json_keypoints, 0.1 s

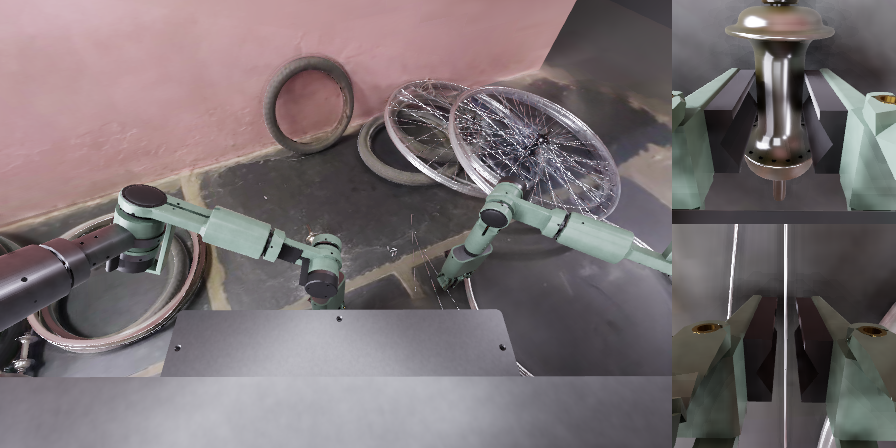R 479 -311 34, 1 -1 -100, 34 -94 1, 9. L 360 23 35, -15 0 -99, 84 -54 -13, 23. Base. Camera 108 1 877, 56 1 -83, 0 -100 -1
{"right": {"points": [477.9, -309.7, 154.3, 473.8, -297.0, 34.1, 483.6, -324.4, 34.4]}, "left": {"points": [377.8, 23.2, 153.3, 378.0, 11.7, 31.9, 341.7, 34.9, 37.4]}, "base": [0.0, 0.0, 0.000]}

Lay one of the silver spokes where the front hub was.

{"right": {"points": [477.7, -309.8, 154.3, 473.5, -296.2, 34.1, 484.0, -325.2, 34.4]}, "left": {"points": [378.0, 23.3, 153.4, 368.5, 18.2, 33.5, 351.8, 28.9, 36.0]}}
